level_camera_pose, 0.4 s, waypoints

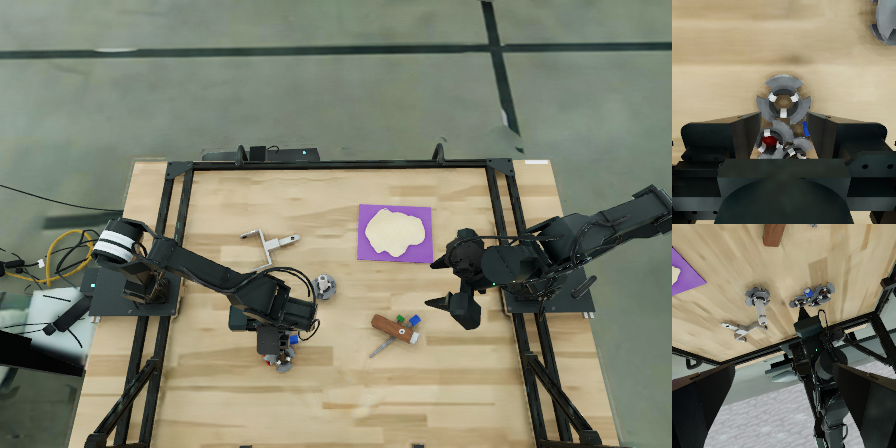R 180 775 236, -72 70 2, -25 -24 -94, 80. L -148 991 210, 0 100 1, 100 0 0, 44. Camera 1042, -1 91 43, 100 1 0
R545694309428570502475476406080 L463748302500600501600500500044

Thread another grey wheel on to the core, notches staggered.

L463755303501600500600499501044
